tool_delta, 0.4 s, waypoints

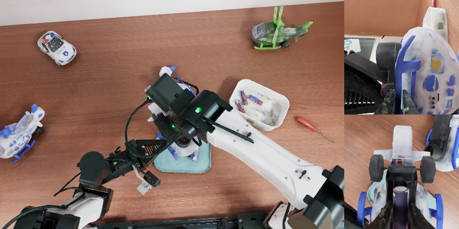R -5 706 223, -23 94 24, 78 3 63, 13. L -27 731 167, 90 4 44, -2 100 -4, 5. Camera 900, 0 95 32, 100 0 0

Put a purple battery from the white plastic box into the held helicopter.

R507499496500499500495 L500500500499499500495
